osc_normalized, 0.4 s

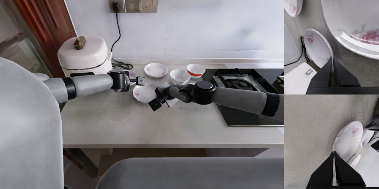R 496 -17 28, 42 41 -81, 59 55 59, 2. L 601 158 25, 59 2 -81, -81 0 -59, 5. Base. Camera 64 62 498, 70 0 -71, 0 -100 0

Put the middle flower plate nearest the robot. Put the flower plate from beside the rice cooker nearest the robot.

[-0.001, 0.005, -0.001, 0.000, -0.001, 0.004, 1.00, -0.079, -0.100, 0.294, -0.027, -0.024, -0.045, 1.00, 0.000, 0.000, 0.000]
